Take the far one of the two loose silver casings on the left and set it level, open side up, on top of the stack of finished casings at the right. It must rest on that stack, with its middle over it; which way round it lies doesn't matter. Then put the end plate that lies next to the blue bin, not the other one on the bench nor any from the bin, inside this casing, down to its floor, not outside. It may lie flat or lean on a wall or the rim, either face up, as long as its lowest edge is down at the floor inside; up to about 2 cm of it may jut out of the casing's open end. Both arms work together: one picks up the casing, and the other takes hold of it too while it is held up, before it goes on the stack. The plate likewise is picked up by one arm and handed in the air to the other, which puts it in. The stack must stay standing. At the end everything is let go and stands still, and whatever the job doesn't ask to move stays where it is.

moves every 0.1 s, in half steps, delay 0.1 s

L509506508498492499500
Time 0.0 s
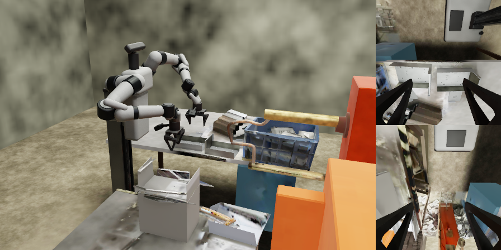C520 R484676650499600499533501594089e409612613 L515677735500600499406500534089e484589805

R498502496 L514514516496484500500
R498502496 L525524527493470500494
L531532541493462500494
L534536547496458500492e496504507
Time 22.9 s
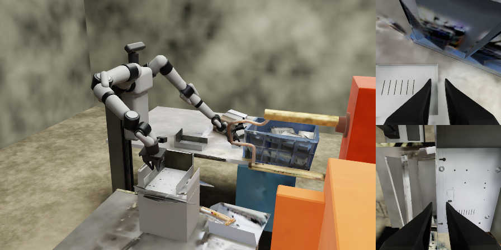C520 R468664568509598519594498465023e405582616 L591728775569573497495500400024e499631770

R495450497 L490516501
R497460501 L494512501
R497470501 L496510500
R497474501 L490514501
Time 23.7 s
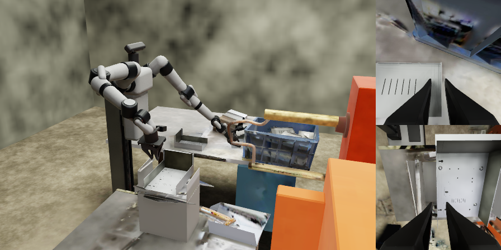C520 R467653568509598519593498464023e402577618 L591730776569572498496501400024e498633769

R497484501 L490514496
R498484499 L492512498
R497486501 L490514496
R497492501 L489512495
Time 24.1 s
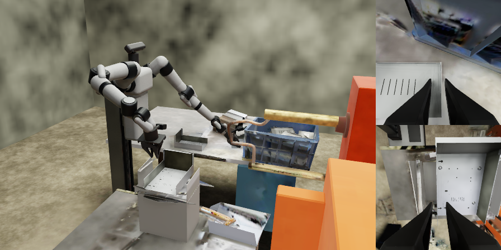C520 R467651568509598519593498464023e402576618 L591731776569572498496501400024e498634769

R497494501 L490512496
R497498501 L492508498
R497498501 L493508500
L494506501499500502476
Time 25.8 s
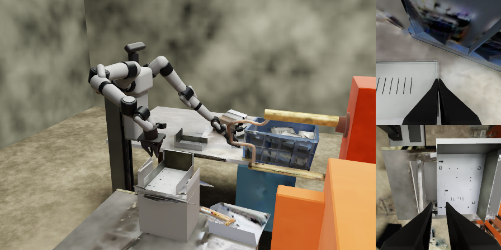C520 R467650568509598519593499464023e402576618 L591731775568573496496499400002e497635771

L509484505e484508537
L507478511498500499498e482508545
L510470511499500497498e480508548
L510460511499502494498e476506554
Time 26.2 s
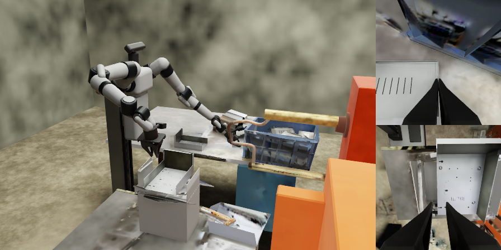C520 R467650568509598519593499464023e402576618 L591729774568573493494496400002e494636777

L506454506499504494498e473502556
L497452501501506498498e472500558
L491450495503508499498e471496555
L487444490502510497498e471492555
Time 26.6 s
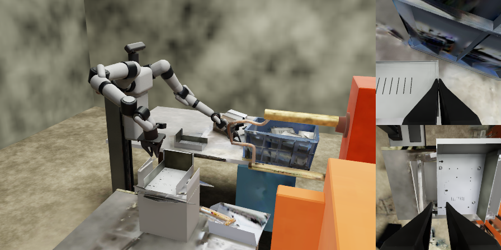C520 R467650568509598519593499464023e402576618 L591721773569571490490495401002e489637787

L480446483504512498498e470490552
L472448480506514499498e472488549
L467450473504516500498e474486545
L464452471506516501498e478484540
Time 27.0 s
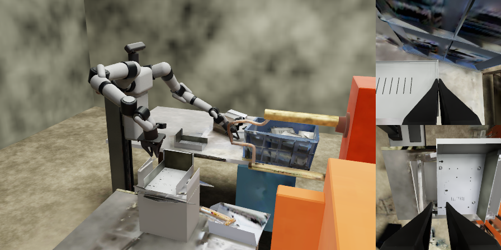C520 R467650568509598519593499464023e402576618 L585710766568571483479496402002e483635798

L466458472507514500498e482484533
L467464473507514500498e485484528
L469470478504512500498e486486522
L479474485504508500498e490488517
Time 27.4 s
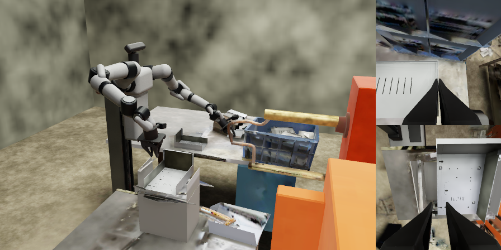C520 R467650568509598519593499464023e402576618 L578705760565573479471498404002e480633803

L488482493504504498498e495492511
L498486499e499494506
L503488502
L506488501
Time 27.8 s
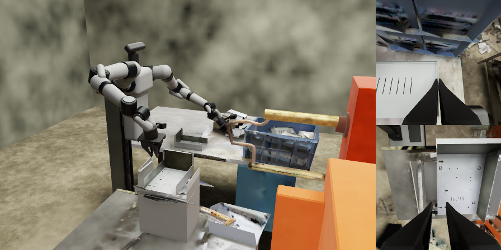C520 R467650568509598519593499464023e402576618 L575704759564574478468499405002e478632805

L507488500
L507488500
L506490499
L504492500
L504496500
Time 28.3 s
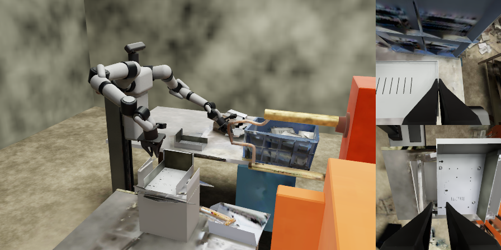C520 R467650568509598519593499464023e402576618 L575703758565573478468500405002e478632805

L503498502
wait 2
R509492515 L492484490500510500498
R517486529501502498500 L482470480502518501498
R527484547502502497500 L471452470502528501498
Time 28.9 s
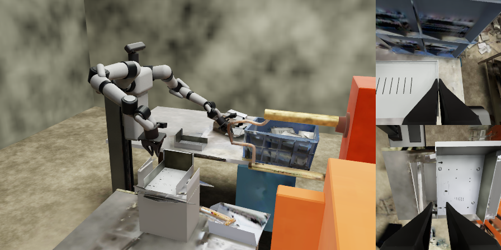C520 R469649571509598519593498464023e401575619 L575699757565572475463501407002e478629807

R529488553503506499500 L464448466501532503498
R527492545 L470458477501526503498
R531494545500504496500 L470460477502526501498
R531500552500506496500 L465454469502530501498
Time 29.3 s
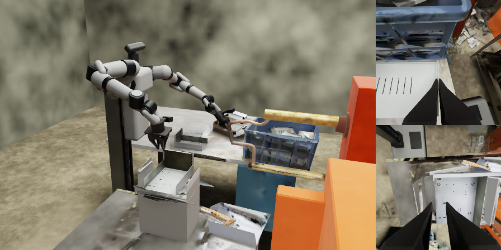C520 R473647579509597521592500462023e399572620 L570691752559572464448500415002e478620811

R531500552 L468456471502526501498
R534498552502502497500 L468458471502526501498
R536500555502506497500 L462458462501530503498
R532504550 L465462465500526500498
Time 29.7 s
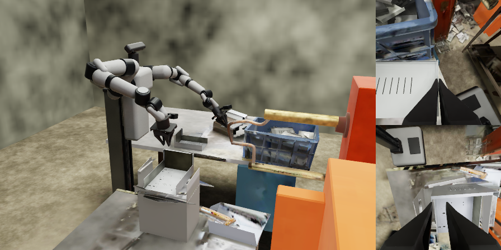C520 R479647591511597521590499457023e398570622 L562682744549573452431499428002e478610814

R535504554502502497500 L468470468501526498498
R540506557502504497500 L459474463503530499498
R537506554 L464476464502528501498
R543508557502502497500 L465480465500528500498
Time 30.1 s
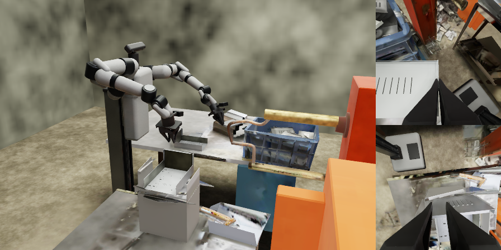C520 R485647600512597522590499456023e398570622 L556676738541573445420500440002e478604815

R543510557 L461486464503530499498
R536510555504502498500 L463488465502526501498
R540512557 L462490462500526500498
R544514555502504497500 L456494461503530499498
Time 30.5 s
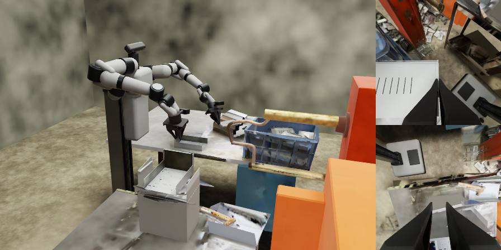C520 R492648611513596523588500453023e402572620 L548673730529573438409500458002e478602815

R540512553 L457494459502526501498
R540512557504500498500 L459496460502526501498
R544514555501504498500 L454498453500530500498
R540514553 L456498457500528500498
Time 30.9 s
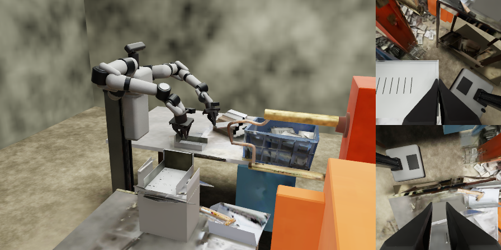C520 R499650620514596524587500450023e406575619 L541672723518573434403501474002e478604815

R541514558502500497500 L456496457500526500498e508512491
R543516557502504497500 L453498454502530501498e510512487
R539514555e535536489 L459492456500526500498
R540514560504500498505e540540489 L463488454498526499498
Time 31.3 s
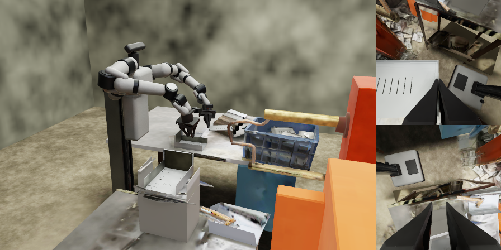C520 R507652632516596525586499449023e414580617 L531672713503573432400500496002e480608813

R541520556503502499505 L452496452500530500498
R534524552 L455498456499526502498
R538520552501502498500 L456496454499526502498e517510480
R543520552 L456496454501530498498e522506476
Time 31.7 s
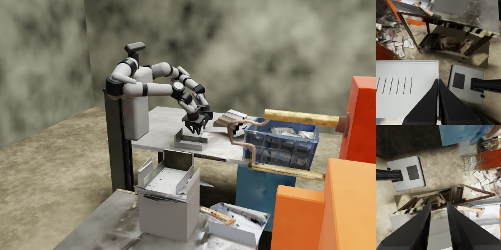C520 R513654642516595526585500448027e421586616 L523672706492573432401500512002e481612811

R540518550502502497500 L463490456499528497498
R538518552 L472488457499526497498
R541520551501504498500 L458496453500528500498
R539518547 L456498457499526502498
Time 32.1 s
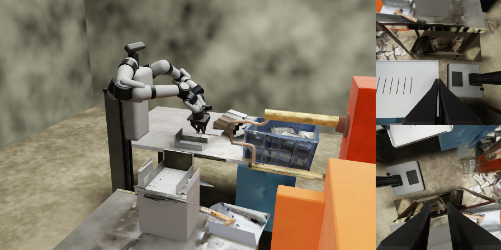C520 R520656651518595527584500446027e430591618 L515670697479573435405501532002e485615806

R533516546501502498500 L466498463500522500498e521498473
R529514532 L474500470501520498498e523490474
R525514527 L478492470499518497498
R522512525499502497500 L485490474499514497498
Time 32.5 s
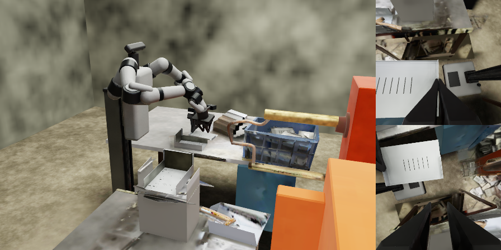C520 R526658659518594528583501444027e438596620 L507671690468573439411500546002e488617801

R517512518 L484498481501512498498
R509510508 L487502490502508501498
R509510505 L493502493500506500498e509488489
R510510506 L493502493500506500498e511484490
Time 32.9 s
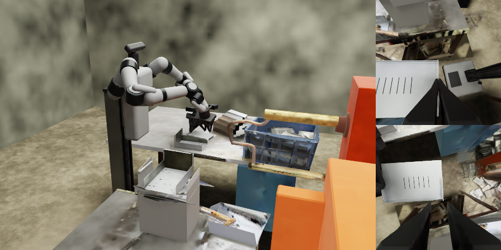C520 R528659663519594528583501444027e441598621 L504670687465573442415501553002e490617798

R512508507 L492498490
R510508506 L493496489500504500498
R510510504 L492498490500506500498
R510510504499502497500 L491500492502506501498
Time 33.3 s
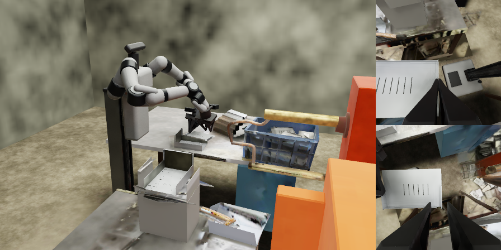C520 R530659665519594529583501444027e443599622 L503669685463573442416501555002e491616797

R509510505 L491502492502506501498
R505510503 L494502494
R506506501 Le505490496
R506504499 Le504488498
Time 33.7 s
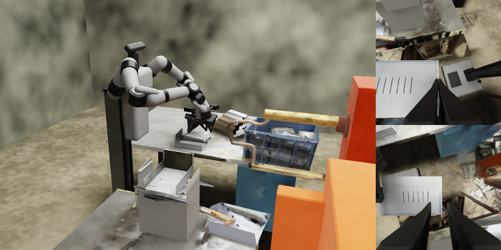C520 R530660666519594529583501444027e443600622 L502670684461573443418501557002e492616796

R504504498
R504504498
R504504498
R503504499
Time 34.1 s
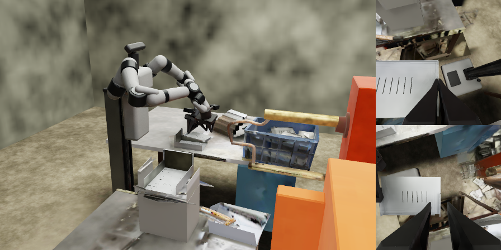C520 R530660666519594528582500443027e443600622 L501670684461573444418500558002e492615795

R503504499
hold
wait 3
R499514497
R499526497
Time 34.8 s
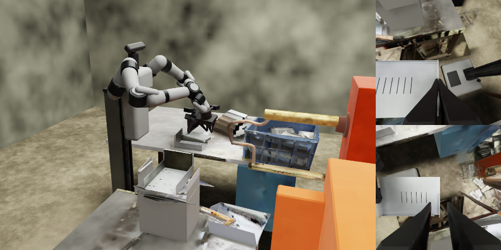C520 R531660665520594528582500443027e444600623 L502670684461573444418500557002e493615795

R499522497
R497520501
R500518500
R498522499
